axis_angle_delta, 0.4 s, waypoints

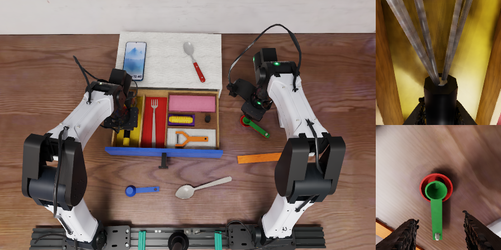R 384 -241 95, 1 0 -100, 79 -62 0, 39. L 356 177 40, -1 -1 -100, -4 -100 2, 20. Camera 75 -21 866, 32 -1 -95, -1 -100 1

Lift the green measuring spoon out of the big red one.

right position: 0.0 0.0 0.0; gripper: 3.9
left position: -0.6 0.1 -1.3; rotation: 0.73 0.69 0.01 0.7; gripper: 0.0
